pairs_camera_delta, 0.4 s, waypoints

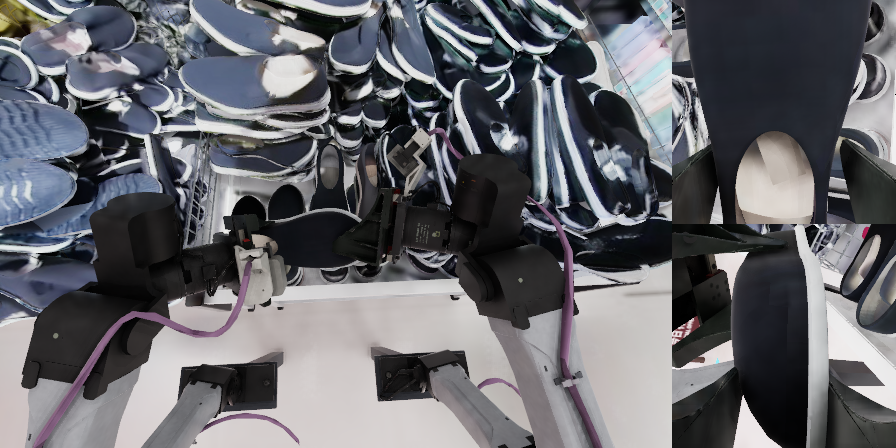R 11 25 421, -93 -14 34, 36 -13 92, 43. L -104 35 458, 76 -18 63, 13 98 12, 71. Camera 764, 3 -35 -94

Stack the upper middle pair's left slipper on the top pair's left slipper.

R: position x=+1 y=+0 z=-4 rotation rx=+0.3 ry=-0.9 rz=+0.2 grip=-15 | L: position x=-47 y=+12 z=-35 rotation rx=-0.8 ry=-0.8 rz=-1.1 grip=+1
